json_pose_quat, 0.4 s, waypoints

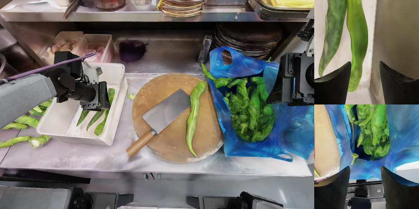R 254 -302 277, 48 -5 -87, -10 -100 0, 50. L 335 231 91, 41 -20 -89, -1 -98 22, 46. Camera 53 -6 564, 53 4 -84, 3 -100 -2
{"right": {"position": [0.254, -0.302, 0.277], "rotation": [0.013, 0.967, -0.047, 0.250], "gripper": 0.050}, "left": {"position": [0.335, 0.231, 0.091], "rotation": [0.108, 0.972, 0.019, 0.207], "gripper": 0.046}}

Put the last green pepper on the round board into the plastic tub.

{"right": {"position": [0.254, -0.303, 0.277], "rotation": [0.014, 0.967, -0.049, 0.250]}, "left": {"position": [0.334, 0.191, 0.214], "rotation": [0.107, 0.962, 0.009, 0.252]}}
